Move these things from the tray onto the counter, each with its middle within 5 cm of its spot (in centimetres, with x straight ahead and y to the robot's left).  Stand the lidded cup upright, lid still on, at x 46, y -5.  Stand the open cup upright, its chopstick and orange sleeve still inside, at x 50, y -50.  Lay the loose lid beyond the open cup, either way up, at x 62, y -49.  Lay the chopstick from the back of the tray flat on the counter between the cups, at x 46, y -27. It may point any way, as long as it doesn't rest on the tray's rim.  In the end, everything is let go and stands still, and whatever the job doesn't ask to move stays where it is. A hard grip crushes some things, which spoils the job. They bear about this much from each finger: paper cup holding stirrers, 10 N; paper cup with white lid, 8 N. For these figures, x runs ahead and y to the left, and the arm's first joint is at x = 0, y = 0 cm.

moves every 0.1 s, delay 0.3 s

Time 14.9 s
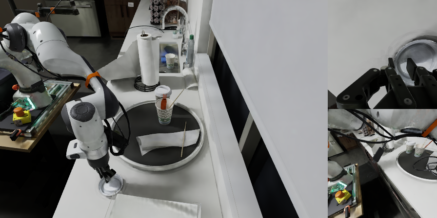C540 R443683364501600500579500439029e373578455

R512439540520503485540
R516456549520502484540
R517473553519502486540
R513487551517502489539
R512493552517502490529
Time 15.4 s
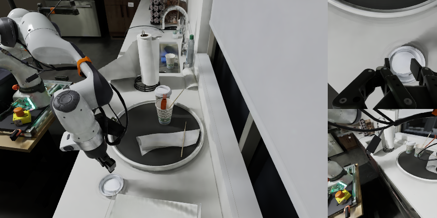C540 R448667368515598511577496436046e369572454

R513493553517502489520
R510491550516502490510
R510489551516502489500
R510488552516502489500
R509489550515502490500
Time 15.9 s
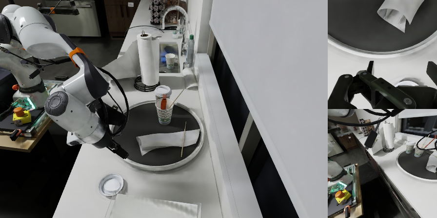C540 R458663383532590529574495433089e366567455

R509489550515502490500
R510489551516502489500
R509490548515502490500
R509490549515502489500
R510490550515502489500
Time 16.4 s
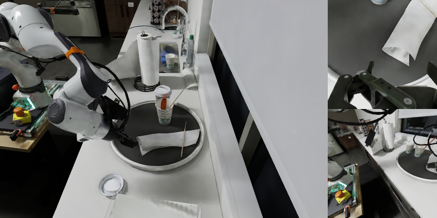C540 R467660398547577543572495430089e364565455

R508490547514502490500
R509493547514502491500
R511495547513502491500
R512496547512502492500
R507498537509501495500
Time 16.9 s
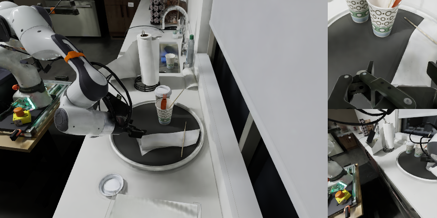C540 R475659412558562553569496428089e363564455

R506502530507501497500
R506506524504501499500
R506508521503501500500
R506511519
R505511517502501501500
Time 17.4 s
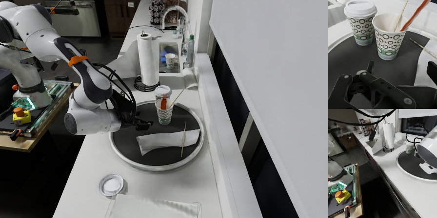C540 R482657426566547559568498427089e364564456

R504511515
R504510513
R503510512
R503509512
R504509511501501501500
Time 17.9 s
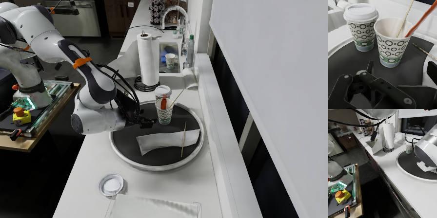C540 R486659431567544560568498426089e365565456

R502508510
R501507507
R499507506
R498505505
R498505505
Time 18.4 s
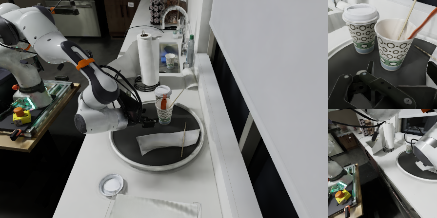C540 R488660433567543560567498426089e366566457

R498505505
R498505505
R498504504
R498502502
R498500501
R498499500
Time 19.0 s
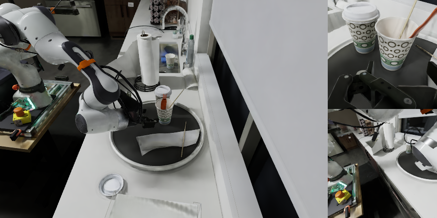C540 R488662434567543560567499426089e367566457

R499498499
R499498499
R499498499
R499498499
R499498499
R499498499
R499498500
R499498500
hold
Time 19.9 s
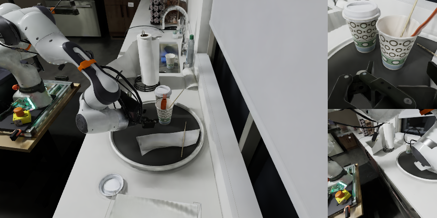C540 R488662435567543560567500426089e367566457

hold
R499501502
R499501502
hold
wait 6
R511506508
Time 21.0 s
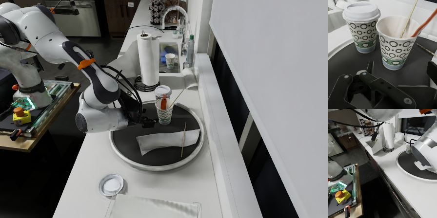C540 R488662435567544560567500426089e367565458

R522511516
R528515521
R533517522
R532516517
R530513512
R527510507
R525508504
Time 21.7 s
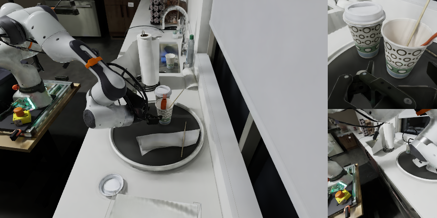C540 R492664442566545561568500427089e369566460

R523507502
R522507502
R520507502
R519507502
R518506500
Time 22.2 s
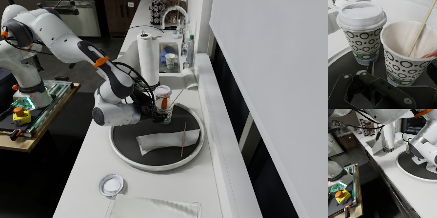C540 R498666447565545561568500427089e373569462

R516506499
R514505497501502499488
R513505496501502499488
R512505496501502499491
R512505496
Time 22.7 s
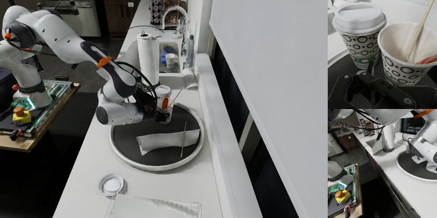C540 R500667449565545561568500427088e374570462

R510505497
R507503497
R504501498
R501499498
R499498498
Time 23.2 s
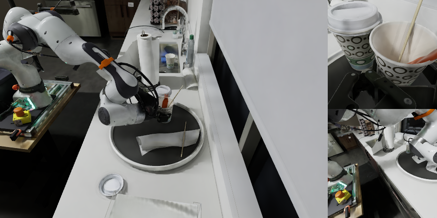C540 R503668449566545560567500426077e375572462

R498498500
R498495501
R498493502
R498489502
R497485502
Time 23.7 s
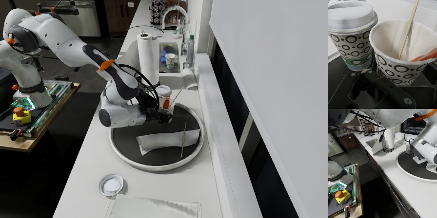C540 R504668448567544560567500425077e375574461

R493475499
R488466496
R476457487
R463452480
R462465486500497502500
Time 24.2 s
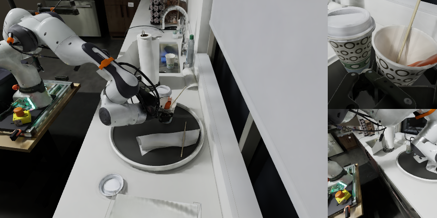C540 R505665447568543559566499425077e374572461

R467479495500496503500
R475492505500496503500
R481500511500496504500
R483502512500496503500
R485500511500496503500
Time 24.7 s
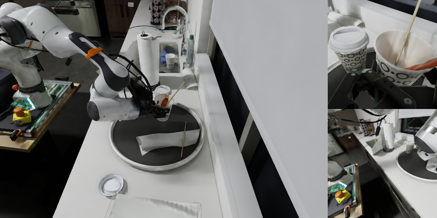C540 R500651438570542558564498423077e369565460

R487498508499497503500
R491497504499498502500
R495497502
R498499501
hold
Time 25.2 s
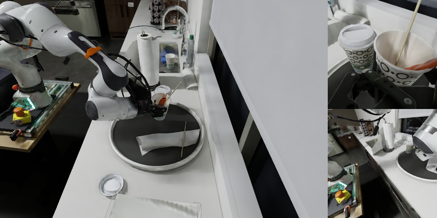C540 R497652441567543560567500425077e368564461

R501502499
R502502499
R502501499
R502501499
R502501499
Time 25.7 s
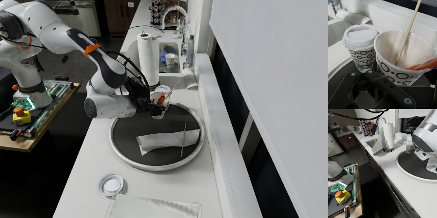C540 R495651442567544560567500426077e367562462

R502501499
R502501499
R502501499
R494494489500503499500
R485487479500507499500
R477480470500510499500
R470477465500514499500
R466477465500517499500
R464481467500518499500
R463487468500519499500
R463492468499520499500
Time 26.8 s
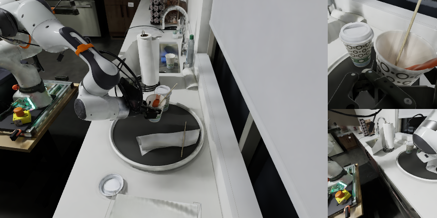C540 R490648432571544555561500421077e364559462

R466495471498519499500
R466497471497519499500
R465497470497520499500
R467497472497519499500
R465497471497519499500
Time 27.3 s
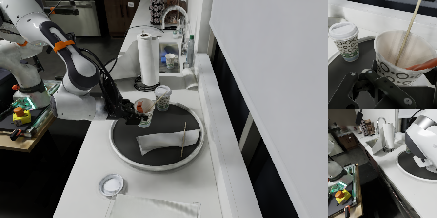C540 R479645419581544539543502410077e356551464

R464496469497520500500
R466496472497518500500
R465496471497519500500
R464497469497519500500
R466498471497518500500
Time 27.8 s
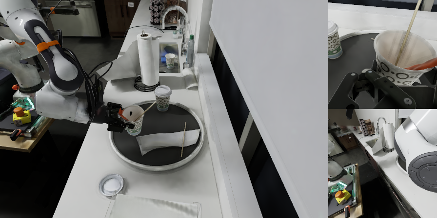C540 R469645407588544520521502402077e351546466

R465500470497518500500
R463501469497519500500
R464502469497518501500
R463505469497517501500
R463507468498517501500
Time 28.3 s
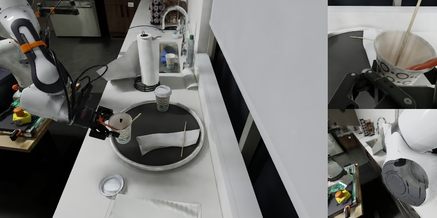C540 R458645394590543500499502400077e347543468

R462510467498517501500
R462513467498517502500
R463517467497516502500
R464519467497515502500
R465523467498515502500
